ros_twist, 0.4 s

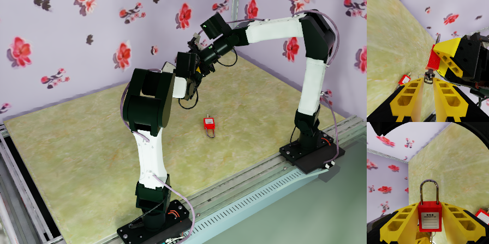R 372 -51 211, 46 62 -63, -2 -71 -71, 38. L 310 -30 206, 66 -61 -45, 2 -58 82, 17. Camera -653 644 900, 67 -45 -59, -56 -83 0

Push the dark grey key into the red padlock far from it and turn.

right_twist: {linear: {x: -0.002, y: 0.001, z: 0.002}, angular: {x: -0.09, y: 0.02, z: 0.00}}
right_gripper: {position: 0.000}
left_twist: {linear: {x: 0.000, y: -0.001, z: 0.002}, angular: {x: 0.13, y: -0.02, z: 0.00}}
left_gripper: {position: 0.000}
